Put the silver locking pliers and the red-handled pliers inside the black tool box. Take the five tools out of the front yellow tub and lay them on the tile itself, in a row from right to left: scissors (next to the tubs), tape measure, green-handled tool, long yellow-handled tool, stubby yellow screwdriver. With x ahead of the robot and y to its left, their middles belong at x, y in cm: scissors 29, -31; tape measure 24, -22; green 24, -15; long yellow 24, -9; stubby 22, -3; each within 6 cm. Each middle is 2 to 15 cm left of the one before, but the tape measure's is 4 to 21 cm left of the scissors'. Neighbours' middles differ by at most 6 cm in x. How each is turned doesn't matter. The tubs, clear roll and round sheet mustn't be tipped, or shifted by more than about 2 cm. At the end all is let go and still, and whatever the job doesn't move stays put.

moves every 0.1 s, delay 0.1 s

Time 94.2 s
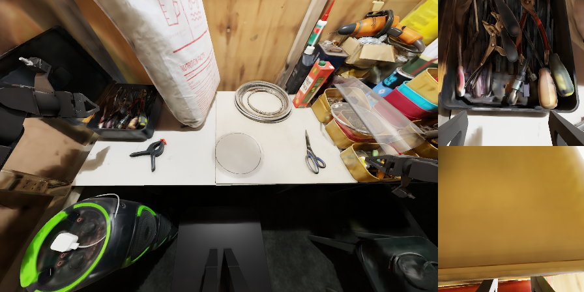C559 R655611302489576564401489495027e647510232 L391575332499574567600500502067e373554225

R498511495
R499511495
R499511496
R500510497498498500500
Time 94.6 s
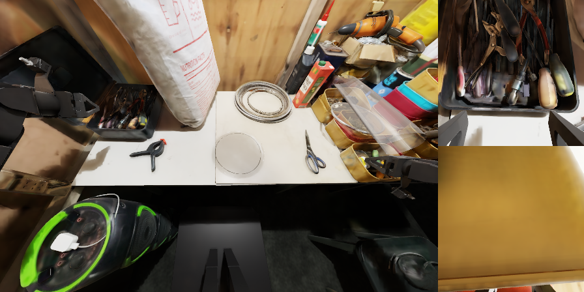C559 R655612301489577563401489496027e647510232 L391575332499574567600500502067e373554225

R501509497498496500500
R505509498498495499500
R506509498498495499500
R506509498498496499500
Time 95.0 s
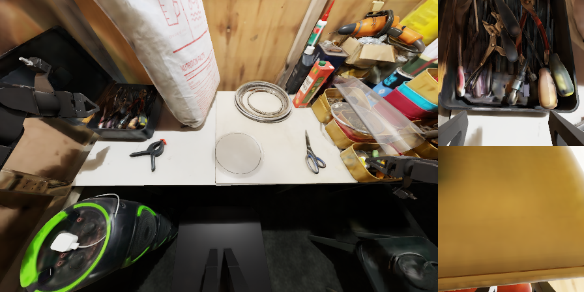C559 R655611301485576563401487491027e647510233 L391575332499574567600500502067e373554225

R506509498498496498500
R505508498497495498500
R505508499498495499500
R506507501499496499500
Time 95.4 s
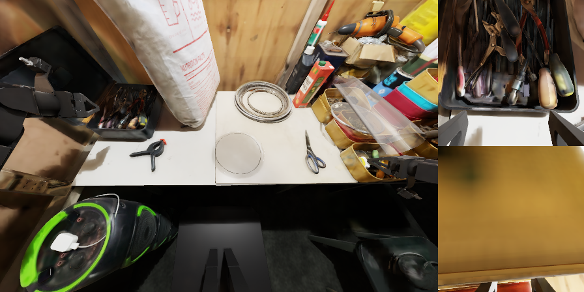C559 R657611301482577562402488486027e647511234 L391575332499574567600500502067e373554225

R506507500498496498500
R504507500498497499500
R502507500
R500508501
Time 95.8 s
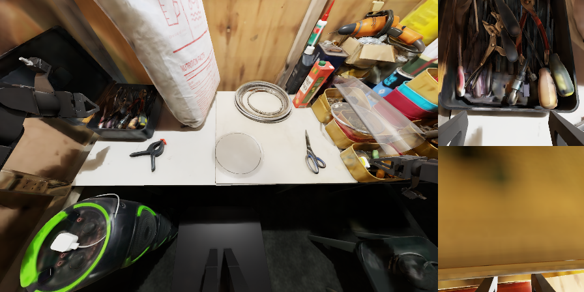C559 R659611300480577560402488483027e647511235 L391575332499574567600500502067e373554225

R498508501
R498507501
R498507501
R499507499
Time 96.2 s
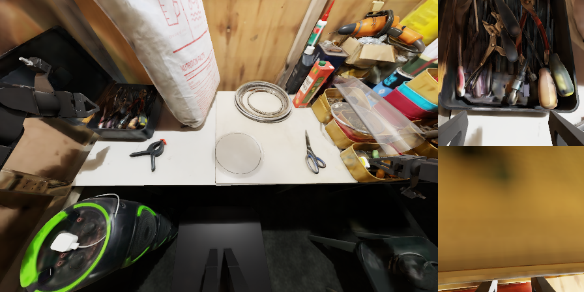C559 R658612301479577560402488482027e647512235 L391575332499574567600500502067e373554225

R501505498
R501504498
R501503499
R499502499
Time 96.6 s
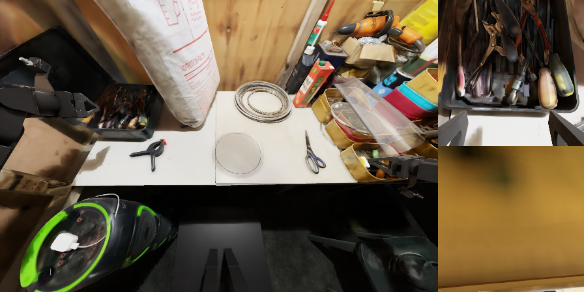C559 R659612301479577560402488482028e647512236 L391575332499574567600500502067e373554225

R499502500
R498501500
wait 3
R499498500500501500500
R499494500500503500500
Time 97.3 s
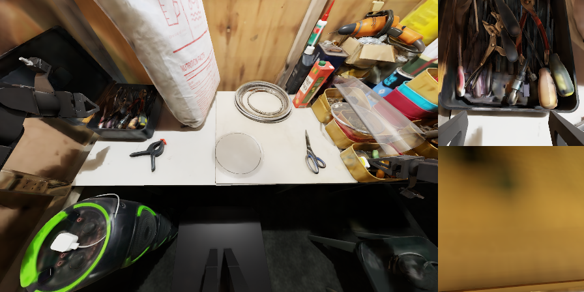C559 R659613301480578559402489482028e647512236 L391575332499574567600500502067e373554225

R494495501501506500500
R489495501502508501500
R488496499501505502500
R488497499501504502500
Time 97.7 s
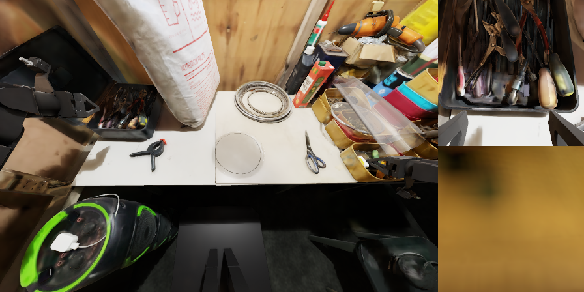C559 R658614301487579560401491490028e647511234 L391575332499574567600500502067e373554225

R489499500501505502500
R488499500501503503500
R489500501501501503500
R491502501
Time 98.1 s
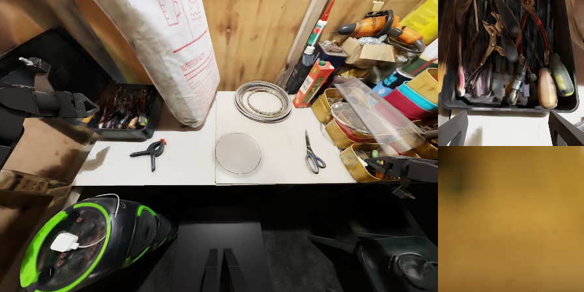C559 R657613301490578561401491495028e647511233 L391575332499574567600500502067e373554225

R492502500
R492504499
R492505499
R492506499
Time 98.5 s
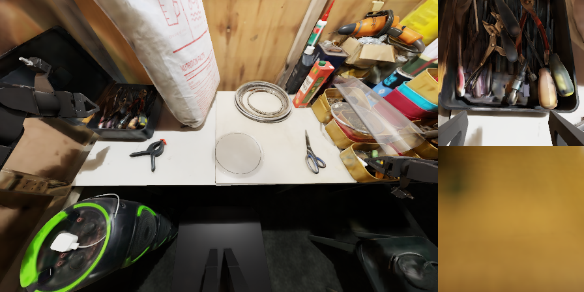C559 R657613301490578562401491496028e647511233 L391575332499574567600500502067e373554225

R492506499
R492506499
R492505500
R492505499
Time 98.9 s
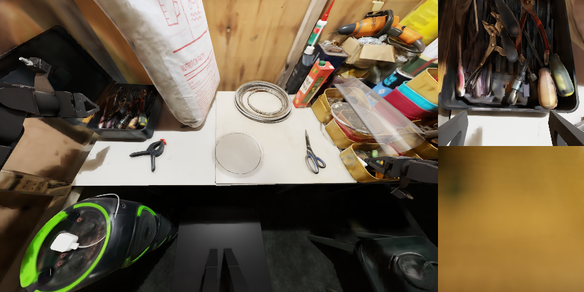C559 R657613301490577563401490496028e647511234 L391575332499574567600500502067e373554225

R492505500
R493505499
R493505499
R493505498
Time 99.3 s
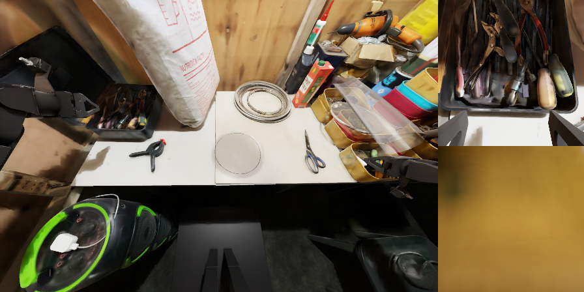C559 R656613302490577563401490496028e647511234 L391575332499574567600500502067e373554225

R494505498
R494505498
R494505498
R494505498
R494505498
R494505498
R494505498
R494505498
R497502497500499500500
R500499496501499500500
R501496495503498499500
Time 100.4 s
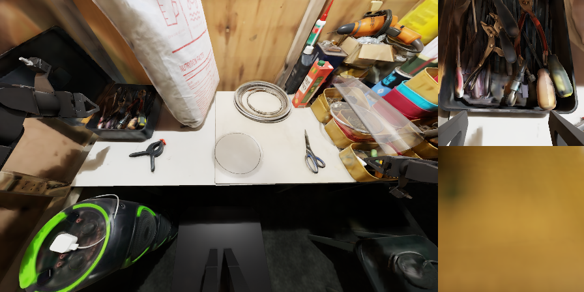C559 R656613302490577564401490496028e647511234 L391575332499574567600500502067e373554225

R503492494504497499500
R503490492505497499500
R504488491507497498500
R505491491505497498508
